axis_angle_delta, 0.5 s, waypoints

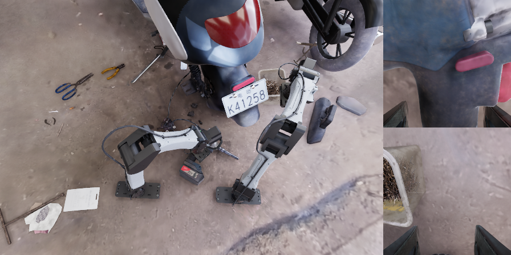R 410 -427 192, 25 -12 -96, -97 2 -26, 47. L 195 -32 38, 17 2 -99, -70 -70 -13, 66. Camera -138 -30 951, 45 3 -89, 5 -100 -1

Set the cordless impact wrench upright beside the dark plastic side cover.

right position: -13.9 6.9 5.6; rotation: 0.36 -0.30 0.88 5.5; gripper: 4.7
left position: -1.6 1.6 10.2; rotation: -0.40 0.38 0.83 2.9
